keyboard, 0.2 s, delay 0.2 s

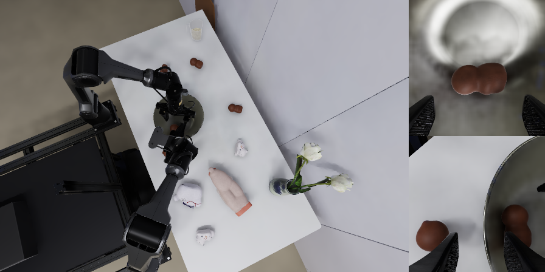R -137 846 184, -36 88 32, 39 -18 90, 39. L -118 871 277, -7 94 -32, 96 -2 -27, 74. Camera 953, 0 97 23, 100 0 0

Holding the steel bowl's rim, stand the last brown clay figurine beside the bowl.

R> a2 f5 w2 x1 L> x1
